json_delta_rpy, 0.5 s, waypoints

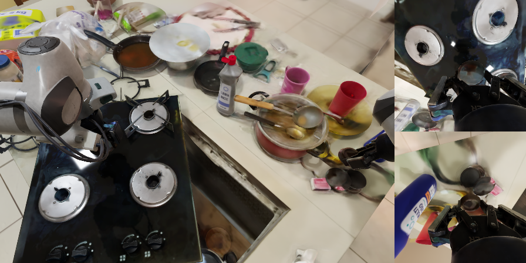R 516 -447 77, 26 21 -94, -59 80 2, 61. L 510 291 121, 1 0 -100, 12 99 0, 79. Camera 148 2 748, 55 2 -84, 4 -100 0

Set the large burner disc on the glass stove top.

{"right": {"position": {"x": -64.2, "y": 54.6, "z": 24.1}, "rotation": {"roll": -0.5, "pitch": -0.9, "yaw": 0.5}, "grip": 0.55}, "left": {"position": {"x": 45.3, "y": 58.6, "z": 1.0}, "rotation": {"roll": 0.2, "pitch": 0.3, "yaw": -1.4}, "grip": 0.74}}
